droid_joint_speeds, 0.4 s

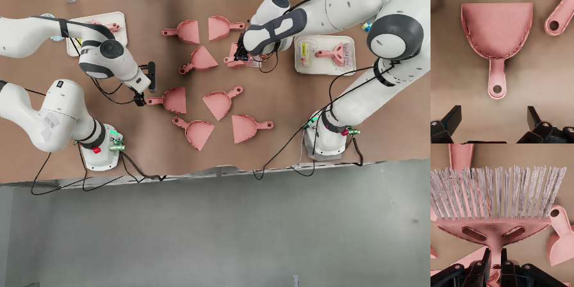R joints 41 3 10 -146 38 162 109, 317 -127 123, 1 34 -94, -100 4 1, 17. L joints 74 60 -106 -172 69 118 -7, 169 306 104, -1 -1 -100, -100 0 1, 88. Camera -315 8 1161, 22 -1 -98, -7 -100 -1

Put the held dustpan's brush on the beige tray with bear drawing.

[-0.09, -0.19, -0.19, -0.22, 0.23, -0.07, -0.46, 1.00, -0.01, 0.01, 0.00, 0.00, 0.00, -0.01, -0.01, 0.00]
